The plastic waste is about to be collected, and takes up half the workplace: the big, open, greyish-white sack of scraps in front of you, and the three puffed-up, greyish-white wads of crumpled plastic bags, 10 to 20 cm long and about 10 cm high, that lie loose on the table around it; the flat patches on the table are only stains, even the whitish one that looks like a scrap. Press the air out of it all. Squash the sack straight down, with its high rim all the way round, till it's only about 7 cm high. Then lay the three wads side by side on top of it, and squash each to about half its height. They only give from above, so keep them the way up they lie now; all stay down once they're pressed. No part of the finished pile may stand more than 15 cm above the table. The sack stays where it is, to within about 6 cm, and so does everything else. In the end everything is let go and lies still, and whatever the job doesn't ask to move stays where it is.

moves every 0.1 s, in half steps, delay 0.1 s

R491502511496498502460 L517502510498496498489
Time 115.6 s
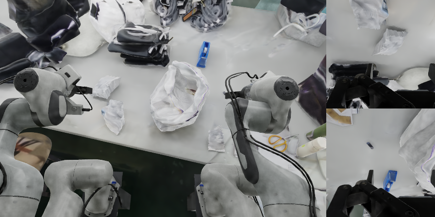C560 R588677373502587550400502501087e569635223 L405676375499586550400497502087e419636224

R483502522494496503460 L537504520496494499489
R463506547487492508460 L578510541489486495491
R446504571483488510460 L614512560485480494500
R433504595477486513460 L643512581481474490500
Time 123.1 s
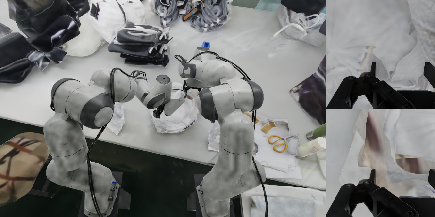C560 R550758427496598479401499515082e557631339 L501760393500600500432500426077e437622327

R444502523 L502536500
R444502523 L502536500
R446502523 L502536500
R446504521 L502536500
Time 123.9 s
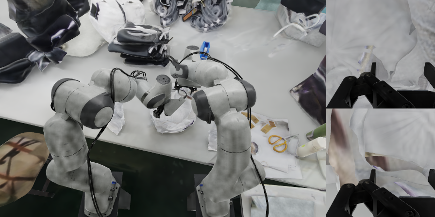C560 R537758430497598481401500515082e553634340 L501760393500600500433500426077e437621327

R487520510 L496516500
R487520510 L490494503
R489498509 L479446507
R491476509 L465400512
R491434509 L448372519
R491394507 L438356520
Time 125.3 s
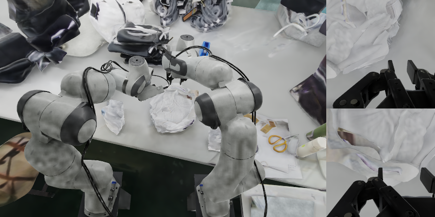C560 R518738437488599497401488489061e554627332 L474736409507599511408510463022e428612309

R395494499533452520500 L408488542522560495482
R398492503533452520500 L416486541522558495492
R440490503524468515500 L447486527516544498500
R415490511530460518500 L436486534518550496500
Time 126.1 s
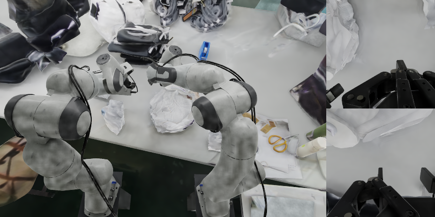C560 R486737438467593517420482442061e551627331 L448735421520596520403516519000e423611309

R436500518522472513500 L449492541514538496500
R408500523529460519500 L430492555515552494500
R383498531535450524500 L415494563517564492500
R351496537544440529500 L396494575521578489500
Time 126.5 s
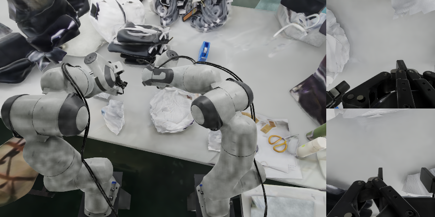C560 R476738438459589520431484429061e550629333 L439734425524594523408514538000e421612311

R336500542546436533500 L382494585521582489500
R330506545540446529500 L380496589523584489500
R327510548533458526500 L385496593523586487500
R327514548523476519500 L389502594523586487500
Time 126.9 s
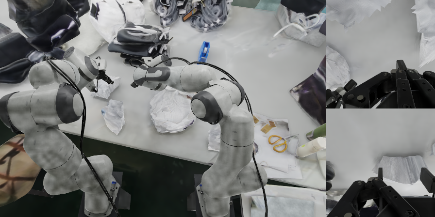C560 R453738439441578521459493409061e551637342 L421733434534592521431509571000e414615318

R326516544516488512500 L389506594523584487500
R350516539511494507500 L388516590519566490500
R377512533508498503500 L388524584511548493500
R423506532 L379536583505530495500
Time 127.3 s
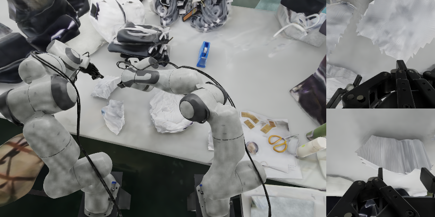C560 R427741441433572519470498405061e541652348 L401734446546587515466501594000e401625331

R462502533 L373544584502518498500
R486498530 L390540572500512498500
R497496527 L409536560498508498500
R498496518 L445522541498506498500
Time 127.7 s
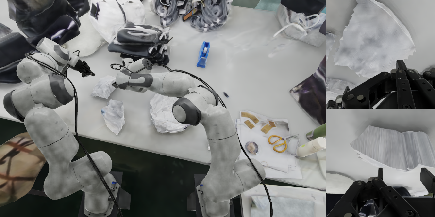C560 R420742443433571521470500405061e535658349 L383739455548587514474499597000e392636341

R496496513 L471510528498506498500
R495498509 L488500518498506500500
R495500505 L495494509
L497492504
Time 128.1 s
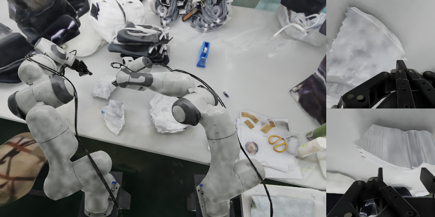C560 R421741445433571521470500405061e535659349 L379742459549586514474499597000e389643345

L498494502
L498496502
hold
hold
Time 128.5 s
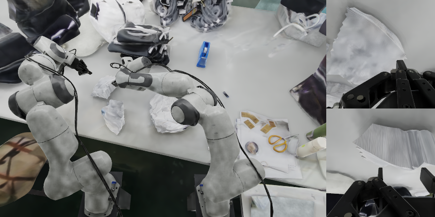C560 R420741445433571521470500405061e534660349 L378741459549586512477500597000e389644346

hold
hold
hold
hold
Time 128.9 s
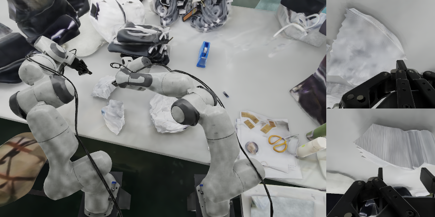C560 R420741445433571521470500405061e534660349 L378742460549586512477500597000e388645346

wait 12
R501516496 L500518496
R499536494 L499536494
R497574492 L501574490
R495608491 L501610490
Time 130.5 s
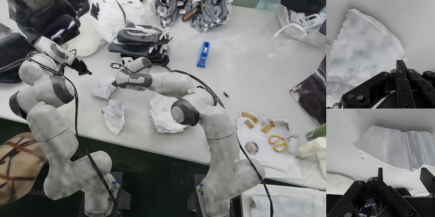C560 R420743444433572521470499405061e534661349 L378743459549586511476501597000e388645347

R489630491 L501636490
R483636496504500503500 L501648492
R471610508507502505500 L521622489506500499500
R458580519509502505500 L539594489508500499500
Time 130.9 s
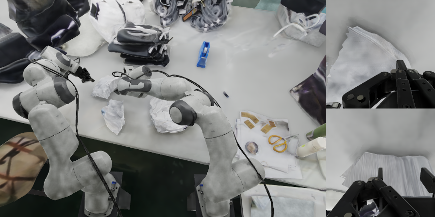C560 R421759441435574518470497405061e533667351 L378757456549587509476503597000e387649349

R445542531509502507500 L561552488508500499500
R434516534511502507500 L579522488510500499500
R436506534509502505500 L579504486508498499500
R441504529506502503500 L574494481508498499500
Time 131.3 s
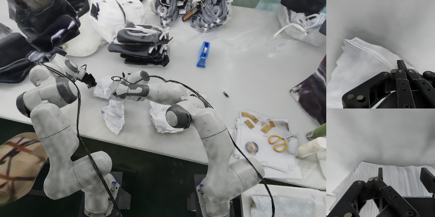C560 R416768442434572519470498405061e529678351 L384770454549587508477504597000e388652351

R457490526 L550476482508498499500
R468476520 L542460479505498495500
R472444516 L553432473501500492500
R475416511504502503500 L565408468501500490500
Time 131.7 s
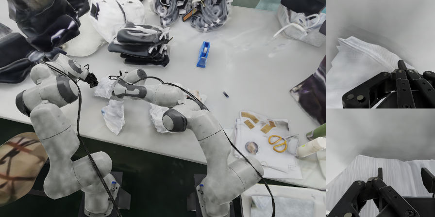C560 R412767444434573519471499404062e526682350 L387767455545588512476499597000e391647349

R479390507 L576390462499500488500
R482374502 L589378455496502486500
R501374492 L612382446492500485500
R518378484500500502500 L633390435490500483500
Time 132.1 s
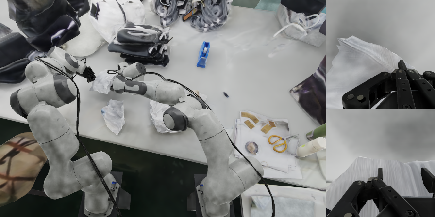C560 R411756446434572520471500404062e526677349 L387755456543589516474495597000e393640345

R547402474500498504500 L662416426490498483500
R570422467499494504500 L683440419490498481500
R584448459501492506500 L699468411488496481500
R589464455501490506500 L705490410490494483500
